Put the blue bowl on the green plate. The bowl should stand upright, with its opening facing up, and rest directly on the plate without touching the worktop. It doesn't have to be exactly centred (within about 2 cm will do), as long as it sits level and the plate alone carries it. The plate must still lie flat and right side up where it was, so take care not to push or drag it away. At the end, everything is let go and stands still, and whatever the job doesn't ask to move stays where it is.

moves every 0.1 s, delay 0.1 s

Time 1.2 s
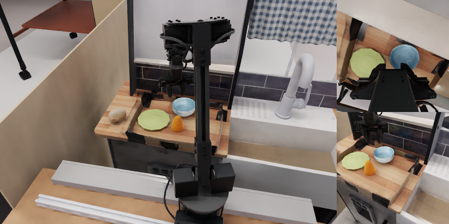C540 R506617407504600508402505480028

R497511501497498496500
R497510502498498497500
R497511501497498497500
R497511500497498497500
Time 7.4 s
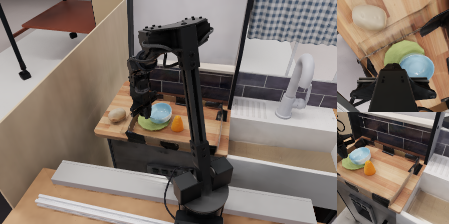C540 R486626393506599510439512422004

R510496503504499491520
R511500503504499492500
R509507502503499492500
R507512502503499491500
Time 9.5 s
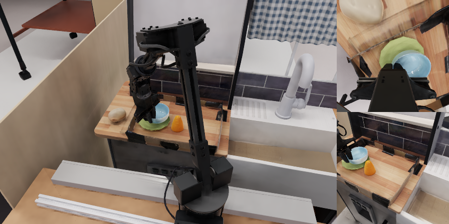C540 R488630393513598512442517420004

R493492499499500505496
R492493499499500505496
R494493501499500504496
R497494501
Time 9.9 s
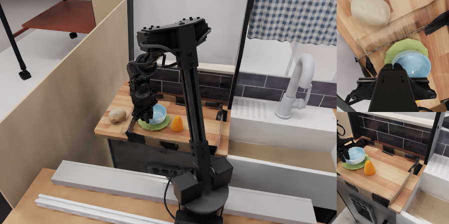C540 R486629392508599510442512420004

R498495502
R498495501
R498495501
R498496501
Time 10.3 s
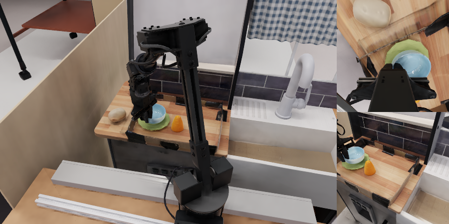C540 R486628392507599509442511420004

R499496501
R500498501
hold
hold
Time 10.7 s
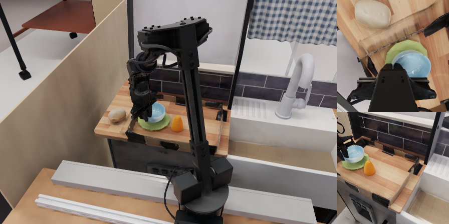C540 R486627393506599510441511420004

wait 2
R500504500
R501507499
R500509499500501500496
R500510499
R500508499
R500508499
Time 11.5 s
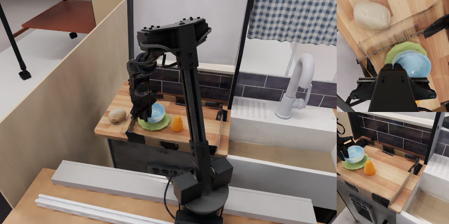C540 R485629393505599510441511420004

R500510498
R500508499
R500506498
R501504498
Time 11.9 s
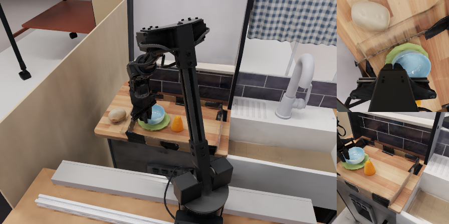C540 R485630393505599511441512420004

R501504498
R500504498
R500504498
R500502498
R501502499
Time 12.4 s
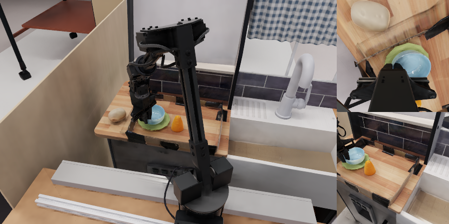C540 R485630393505599511441512420004

R501502499
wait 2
R500500499500500500514
R501498500500500500513
R500487500500500500521
R499475501501500500512
R498461498501500500513
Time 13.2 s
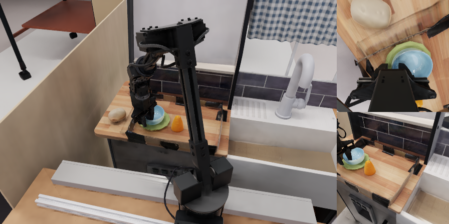C540 R486630392506599509441511420024

R496451496502500501507
R495449488503500501512
R495449480503500502509
R495467486503499502505
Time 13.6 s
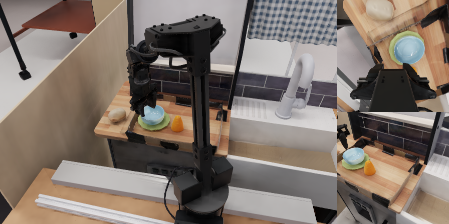C540 R486614388507599508441511420038

R497485496
R499495499
R500496499
R499496499
R499496499
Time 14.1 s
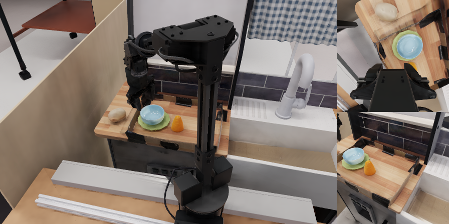C540 R485608386505599511441512420041

R499498500
R499498500
R499498500
hold
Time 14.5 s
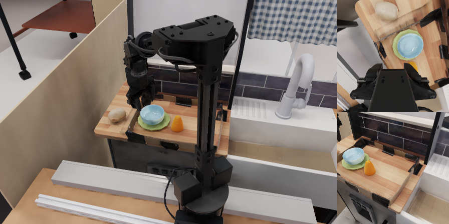C540 R485608386506599511441512420041

hold
hold
hold
hold
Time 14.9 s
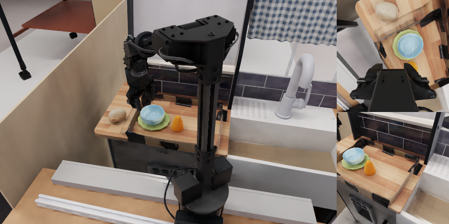C540 R485608386505599511441512420041

hold
hold
hold
hold
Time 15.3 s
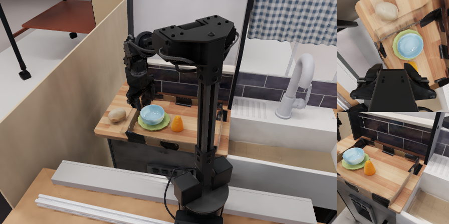C540 R485608386505599511441512420041

hold
hold
hold
hold
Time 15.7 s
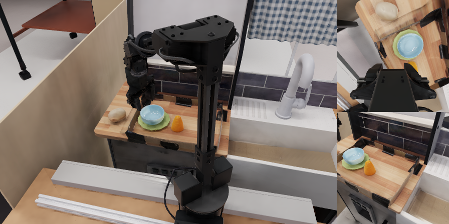C540 R485608386505599511441512420041

done
